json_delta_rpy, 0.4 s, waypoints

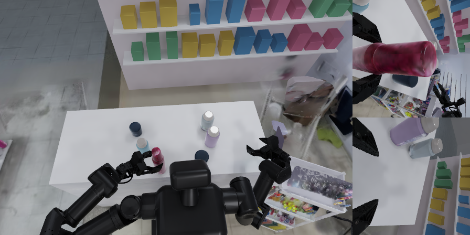R 382 -440 113, 75 33 -57, 40 -92 0, 95. L 278 132 185, 42 -73 -53, -87 -50 0, 66. Camera -125 40 1302, 52 -1 -86, -6 -100 -2

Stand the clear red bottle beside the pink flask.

{"left": {"position": {"x": 0.5, "y": 1.0, "z": 9.3}, "rotation": {"roll": 0.0, "pitch": 0.1, "yaw": 0.1}, "grip": 0.26}}
